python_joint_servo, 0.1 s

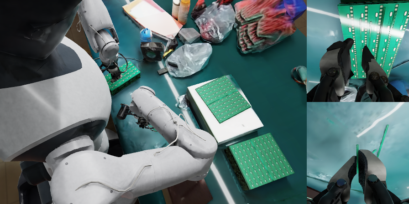R joints -13 -79 -28 -96 -44 -30 61, 243 -1 38, 0 0 -100, 75 66 0, 2. L joints -28 -44 70 -129 112 -38 -6, 213 265 117, 0 1 -100, -16 99 1, 10. Camera 105 -336 968, 22 40 -89, 88 -48 0
right.servo_j([-0.221, -1.372, -0.491, -1.676, -0.762, -0.522, 1.058])
right.gripper.move(0.002)
left.servo_j([-0.495, -0.765, 1.225, -2.258, 1.956, -0.666, -0.112])
left.gripper.move(0.010)

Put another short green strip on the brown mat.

right.servo_j([-0.177, -1.264, -0.508, -1.774, -0.785, -0.529, 1.046])
right.gripper.move(0.000)
left.servo_j([-0.432, -0.876, 1.122, -2.219, 1.930, -0.678, -0.101])
left.gripper.move(0.011)
